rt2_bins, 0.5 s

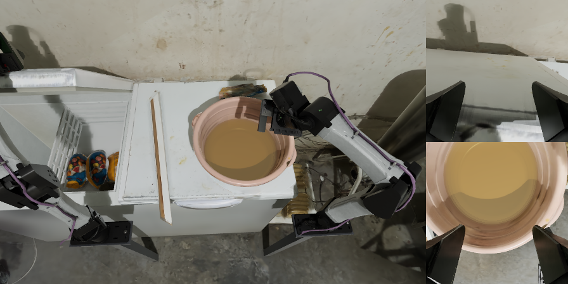R 275 -209 607, 57 9 -82, -8 -98 -16, 87. L 423 588 809, 96 9 -27, 10 -100 1, 86. Camera -172 21 1338, 48 -3 -88, -4 -100 1

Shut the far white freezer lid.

0 128 128 128 128 128 128 0 97 127 83 128 132 127 0
